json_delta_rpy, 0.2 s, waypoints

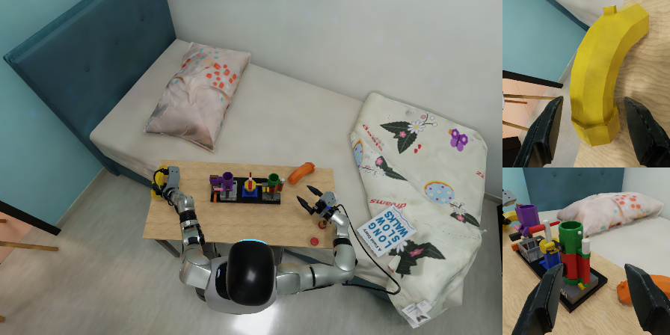R 332 -213 261, 66 75 -1, 75 -66 -1, 59. L 370 388 154, 51 68 -52, 27 -70 -66, 58. Camera -105 -14 1226, 48 1 -87, 6 -100 2

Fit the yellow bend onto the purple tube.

{"right": {"position": {"x": 0.0, "y": 0.0, "z": 0.1}, "rotation": {"roll": 0.0, "pitch": 0.1, "yaw": 0.0}, "grip": 0.75}, "left": {"position": {"x": 7.5, "y": -6.1, "z": 8.5}, "rotation": {"roll": 1.4, "pitch": -0.4, "yaw": -1.2}, "grip": 0.74}}
